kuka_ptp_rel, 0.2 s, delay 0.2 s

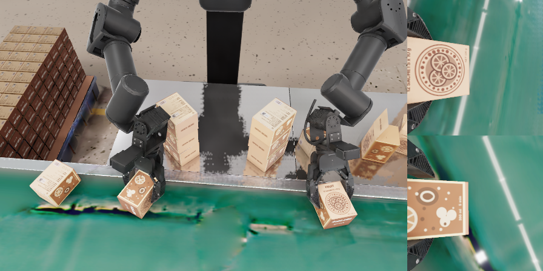R joints -49 -19 42 -60 -97 36 -66, 610 -201 33, 39 -17 -91, -41 -91 0, 82. L joints -42 49 -63 -83 91 15 46, 592 347 31, 68 20 -71, 29 -96 0, 81. Camera 1001 39 859, -60 -7 -80, -10 99 -2

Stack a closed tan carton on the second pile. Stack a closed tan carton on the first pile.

R: PTP_REL {A1 -0.19, A2 -0.57, A3 -0.75, A4 -2.09, A5 -1.51, A6 0.83, A7 -2.47}
R: GRIP(61.8)
L: PTP_REL {A1 -0.59, A2 1.48, A3 0.54, A4 -2.71, A5 1.28, A6 1.20, A7 1.49}
L: GRIP(61.1)
